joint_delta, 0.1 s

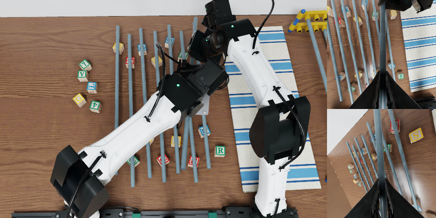R joints 16 125 115 -55 -18 37, 487 -65 163, 30 39 -87, -24 -85 -46, 12. L joints -49 106 99 -62 -12 -40, 313 -41 206, 38 -11 -92, -12 -99 7, 12. Camera 17 31 925, 35 0 -94, -1 -100 0

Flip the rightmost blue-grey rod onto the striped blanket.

R493593631407473531488 L551574640385586541488
